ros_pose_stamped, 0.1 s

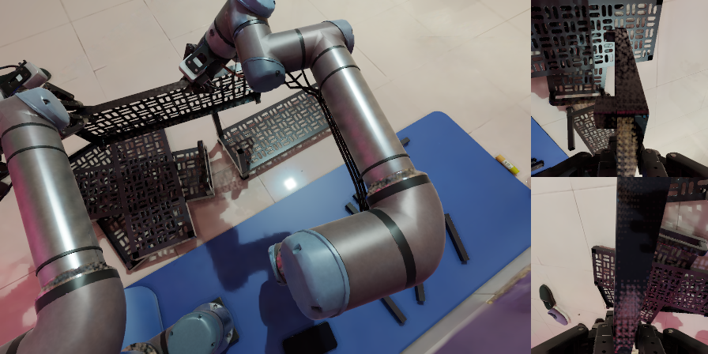R 543 -57 435, 34 54 -77, -94 14 -31, 22. L 585 192 435, 15 -65 -74, 94 -14 31, 22. Camera -2 24 1003, 34 -20 -92, -51 -86 0
right_pose: {position: {x: 0.5432, y: -0.0567, z: 0.4353}, orientation: {x: -0.649, y: 0.681, z: 0.082, w: 0.329}}
right_gripper: {position: 0.0224}
left_pose: {position: {x: 0.5849, y: 0.1921, z: 0.4350}, orientation: {x: 0.742, y: 0.567, z: -0.150, w: 0.325}}
left_gripper: {position: 0.0223}

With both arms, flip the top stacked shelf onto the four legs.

right_pose: {position: {x: 0.5365, y: -0.0761, z: 0.4309}, orientation: {x: -0.654, y: 0.671, z: 0.062, w: 0.344}}
right_gripper: {position: 0.0000}
left_pose: {position: {x: 0.5763, y: 0.1725, z: 0.4306}, orientation: {x: 0.742, y: 0.560, z: -0.131, w: 0.344}}
left_gripper: {position: 0.0000}
